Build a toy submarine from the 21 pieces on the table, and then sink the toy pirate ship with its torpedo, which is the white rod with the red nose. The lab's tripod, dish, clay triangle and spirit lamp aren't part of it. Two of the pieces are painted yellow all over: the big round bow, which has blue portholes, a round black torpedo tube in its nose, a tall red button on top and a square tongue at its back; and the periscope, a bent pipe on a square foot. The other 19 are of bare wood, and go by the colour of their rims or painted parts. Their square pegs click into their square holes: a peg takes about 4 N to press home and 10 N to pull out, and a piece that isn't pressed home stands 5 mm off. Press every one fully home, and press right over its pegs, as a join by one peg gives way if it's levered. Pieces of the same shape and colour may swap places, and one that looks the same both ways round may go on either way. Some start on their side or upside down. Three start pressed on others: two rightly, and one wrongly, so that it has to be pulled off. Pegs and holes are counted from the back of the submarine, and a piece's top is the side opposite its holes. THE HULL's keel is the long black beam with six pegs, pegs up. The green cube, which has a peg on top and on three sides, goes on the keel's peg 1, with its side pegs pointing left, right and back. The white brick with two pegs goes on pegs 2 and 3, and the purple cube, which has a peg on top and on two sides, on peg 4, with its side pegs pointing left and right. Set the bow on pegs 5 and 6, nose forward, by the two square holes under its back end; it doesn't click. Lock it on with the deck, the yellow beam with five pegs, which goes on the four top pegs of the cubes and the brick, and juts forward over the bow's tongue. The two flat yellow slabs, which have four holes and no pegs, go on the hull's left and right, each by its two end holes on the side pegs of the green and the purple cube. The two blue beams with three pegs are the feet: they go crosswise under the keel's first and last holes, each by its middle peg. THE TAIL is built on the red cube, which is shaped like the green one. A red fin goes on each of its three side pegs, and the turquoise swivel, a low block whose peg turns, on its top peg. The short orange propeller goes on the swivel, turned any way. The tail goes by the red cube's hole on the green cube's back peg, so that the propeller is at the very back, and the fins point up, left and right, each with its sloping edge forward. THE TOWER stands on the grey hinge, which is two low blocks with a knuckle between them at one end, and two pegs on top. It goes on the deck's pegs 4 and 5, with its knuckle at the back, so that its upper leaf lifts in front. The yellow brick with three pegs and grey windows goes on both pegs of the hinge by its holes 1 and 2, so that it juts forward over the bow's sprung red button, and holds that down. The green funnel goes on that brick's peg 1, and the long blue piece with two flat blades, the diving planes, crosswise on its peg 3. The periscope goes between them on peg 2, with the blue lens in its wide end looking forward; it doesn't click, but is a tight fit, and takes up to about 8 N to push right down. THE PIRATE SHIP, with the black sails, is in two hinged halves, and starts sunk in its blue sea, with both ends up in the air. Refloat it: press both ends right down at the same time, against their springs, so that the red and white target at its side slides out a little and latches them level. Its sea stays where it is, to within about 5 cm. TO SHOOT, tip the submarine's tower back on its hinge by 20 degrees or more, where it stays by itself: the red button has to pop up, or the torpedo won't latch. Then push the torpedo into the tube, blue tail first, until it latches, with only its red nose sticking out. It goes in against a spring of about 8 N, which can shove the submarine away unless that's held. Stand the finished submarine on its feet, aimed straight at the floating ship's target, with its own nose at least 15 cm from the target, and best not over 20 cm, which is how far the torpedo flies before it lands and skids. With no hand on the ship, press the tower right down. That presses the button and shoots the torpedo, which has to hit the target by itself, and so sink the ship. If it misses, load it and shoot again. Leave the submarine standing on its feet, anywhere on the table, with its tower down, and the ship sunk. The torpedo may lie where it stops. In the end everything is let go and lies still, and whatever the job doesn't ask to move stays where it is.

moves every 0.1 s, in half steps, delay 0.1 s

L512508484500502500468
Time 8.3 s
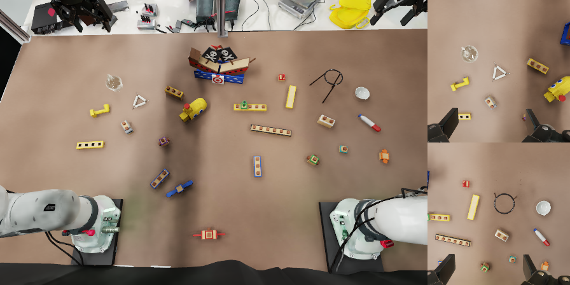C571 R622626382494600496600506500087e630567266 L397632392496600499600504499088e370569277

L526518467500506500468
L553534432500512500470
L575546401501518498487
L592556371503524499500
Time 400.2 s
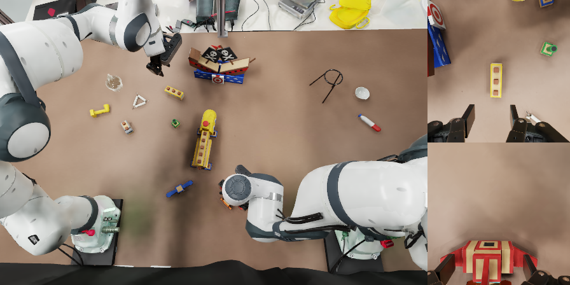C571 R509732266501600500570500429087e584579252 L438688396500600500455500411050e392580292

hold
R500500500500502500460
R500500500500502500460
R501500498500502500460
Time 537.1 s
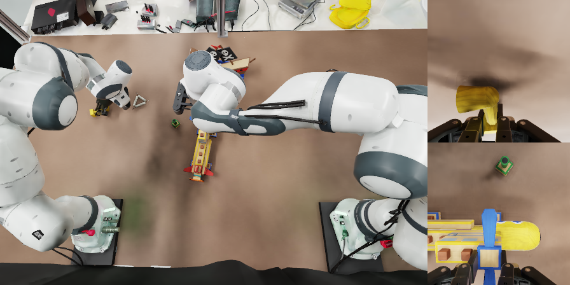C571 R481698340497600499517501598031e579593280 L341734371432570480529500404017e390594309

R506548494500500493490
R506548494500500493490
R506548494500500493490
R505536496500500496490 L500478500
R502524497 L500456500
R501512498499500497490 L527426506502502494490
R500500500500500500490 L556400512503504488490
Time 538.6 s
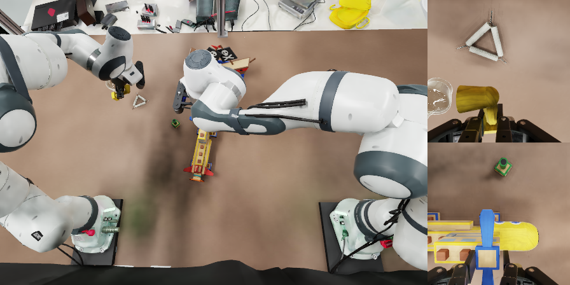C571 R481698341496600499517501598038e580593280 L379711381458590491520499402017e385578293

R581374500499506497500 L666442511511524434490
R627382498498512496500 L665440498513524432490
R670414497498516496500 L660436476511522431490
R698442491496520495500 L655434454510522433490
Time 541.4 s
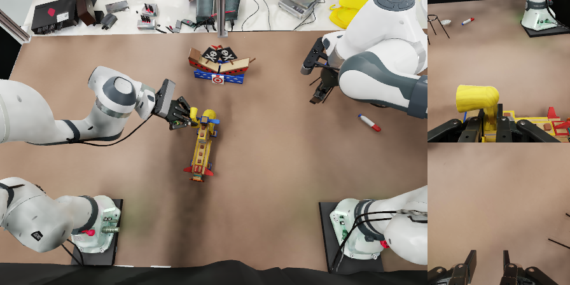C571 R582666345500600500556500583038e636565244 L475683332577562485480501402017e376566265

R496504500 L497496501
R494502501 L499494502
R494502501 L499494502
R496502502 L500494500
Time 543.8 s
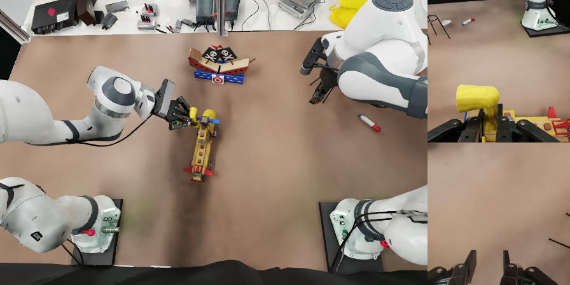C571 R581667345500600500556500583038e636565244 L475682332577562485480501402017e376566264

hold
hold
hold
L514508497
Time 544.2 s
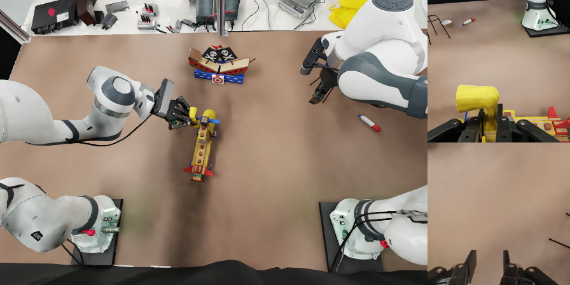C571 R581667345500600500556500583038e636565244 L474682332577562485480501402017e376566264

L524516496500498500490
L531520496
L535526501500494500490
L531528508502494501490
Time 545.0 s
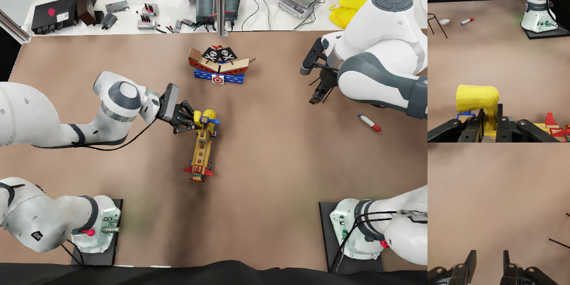C571 R581667345500600500556500583038e636565244 L478684329577561484481499402017e377566265

L518512516
L518512516
L518512516
L515512514
L510510511
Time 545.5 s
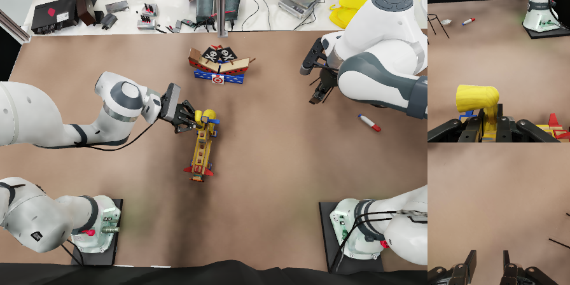C571 R581667345500600500556500583038e636565244 L479685330578561486482500402017e378566266

L505506508
L498502506
L496496502
L494494501
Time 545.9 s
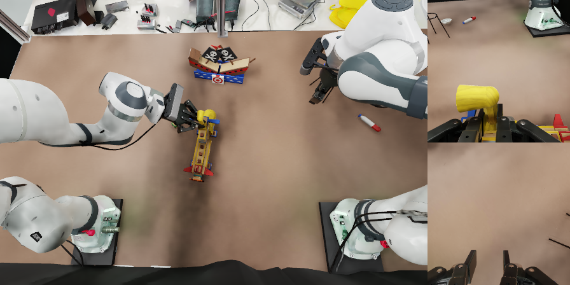C571 R581667345500600500556500583038e636565244 L481686332577562486482501402017e380567268

L497494498
L498494496
L499494494
L498494496
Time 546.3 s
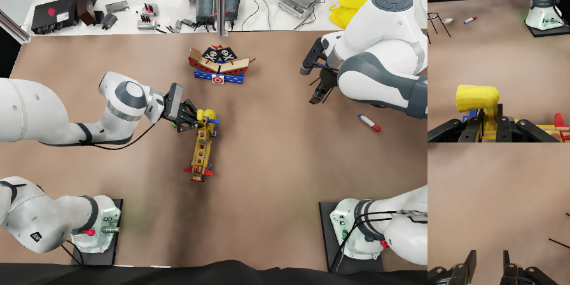C571 R581667345500600500556500583038e636565244 L481686332577562487482501402017e380567268

L498494496
L497500501
L497506501
L497506501
L499510502
L499514502
L499518502
L500522504
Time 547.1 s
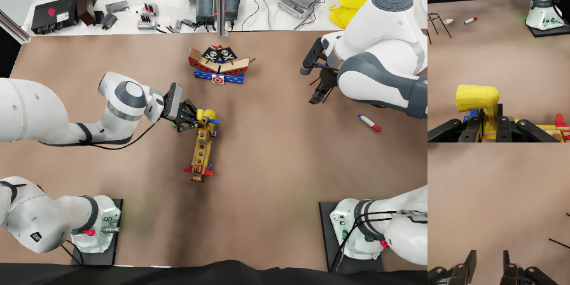C571 R581667345500600500556500583038e636565244 L481686332578562487482502402017e380567268

L500524504
L500524504
L501522503
L502520504
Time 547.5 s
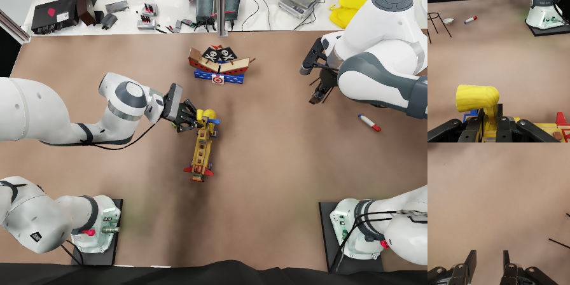C571 R581667345500600500556500583038e636565244 L480688333578562487482502402017e380567269

L502516504
L502514504
L504514505
L504514505
L504512505
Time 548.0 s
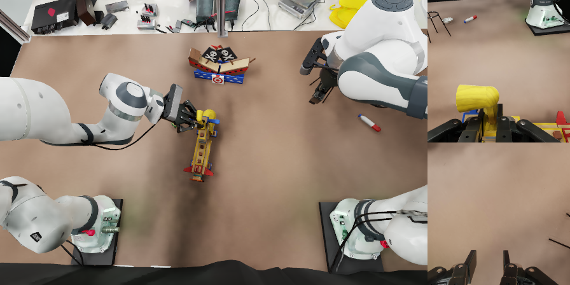C571 R581667345500600500556500583038e636565244 L480689332577562487482502402017e381568270

L504508505
L502504504
hold
hold
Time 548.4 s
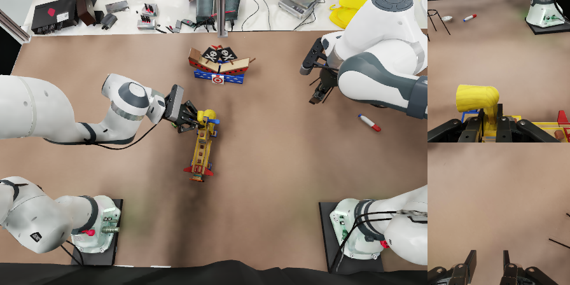C571 R581667345500600500556500583038e636565244 L481690333577562487482501402017e382568271

L498496499
L498496499
L498496499
hold
L500496500
hold
L501498498
hold
L501502498
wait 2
L501504498
L501504498
L501506498
L499506497
L499508497
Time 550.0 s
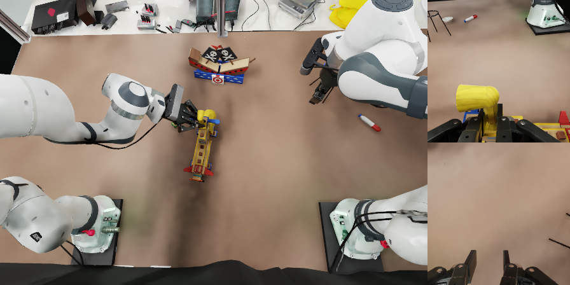C571 R581667345500600500556500583038e636565244 L481690334578562487482501402017e382568272

L499508497
L499510497
L499510497
L499512497
L499512497
L499514497
L499516497
L497516498
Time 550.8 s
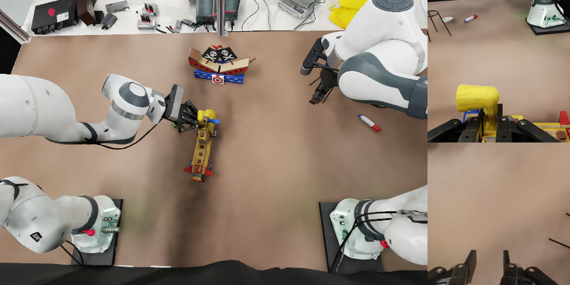C571 R581667345500600500556500583038e636565244 L481691333578561487482501402017e382569272

L497518498
L497518498
L497518498
L497520498
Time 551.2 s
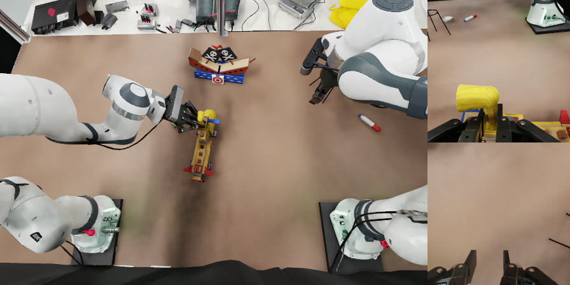C571 R581667345500600500556500583038e636565244 L481692333578561487482501402017e383569273

L495522497
L495526497498500503490
L493530496
L492534495498500506490
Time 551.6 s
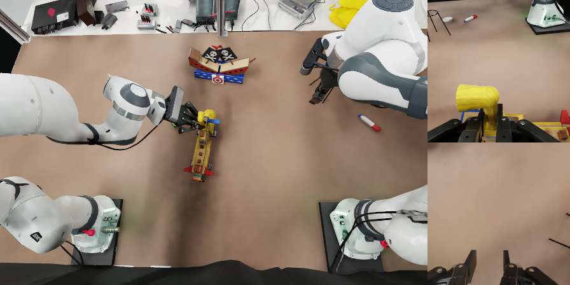C571 R581667345500600500556500583038e636565244 L481692333578561487482501402017e383569273

L489538495497500508490
L489544495497502508490
L487548494496502510490
L487550494496502510490
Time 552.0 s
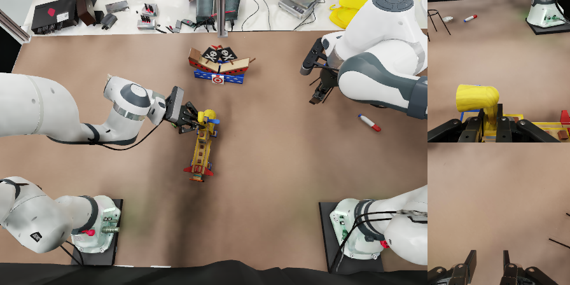C571 R581667345500600500556500583038e636565244 L481693333578561487482501402017e383569273

L485552493498502511490
L485552493497502508490
L484550492498502506490
L485550493496502507490
L485550493493500507490
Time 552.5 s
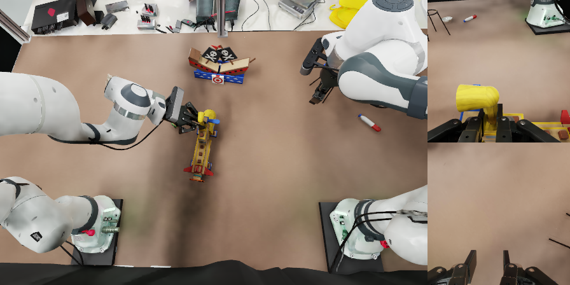C571 R581667345500600500556500583038e636565244 L481694333579560486482501402017e383569274

L485550493492500512490
L487550494495500516490
L488550492498500518490
L487550491501500517490
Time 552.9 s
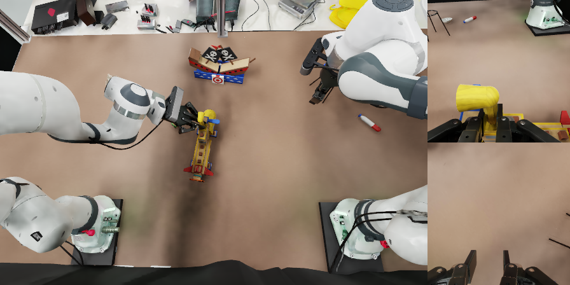C571 R581667345500600500556500583038e636565244 L481694333579559486482500402017e384570274

L487548491500500514490
L487548491500500512490
L487548491500500512490
L487548491500500512490
L487548491500500512490
L487548491500500512490
L487548491500500512490
L487548491500500512490
L487548491500500512490
L487548491500500512490
L487548491500500512490
L487548491500500512490
L487548491500500512490
L487548491500500512490
L487548491500500512490
L490536494499500509490e511506512
L497512498501500503490e504502505
L500500500500500500490e500500500
Le500500500
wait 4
L498506499
L497512498
L495518497499500502490
L493524496
L492530495497500505490
L490536494498500506490
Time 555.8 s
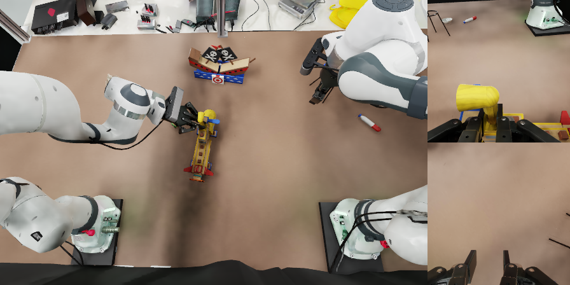C571 R581667345500600500556500583038e636565244 L481694333579559486482500402017e384570275

L488542492497500508490
L488548492497500508490
L488548492497500508490
L487554491496502510490
L485560490496502510490
L485560490496502510490
L483566489498502511490
L481572488497502512490
L481572488497502512490
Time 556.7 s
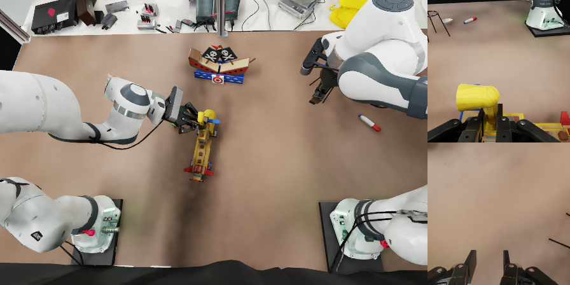C571 R581667345500600500556500583038e636565244 L481694333580559485482500402017e384570275

L481572488497502512490
L481570488497502512490
L481570488497500512490
L481570488497500512490
L481570488497502512490
L481570488497502512490
L481570488497502512490
L481570488497502512490
L481570488497502512490
L481570488497502512490
L487552491498500511490
L490534494498500506490
L495516497500500504490
L500498500500500500490
L500500500500500500518
L500500500500500500518
L500500500500500500518
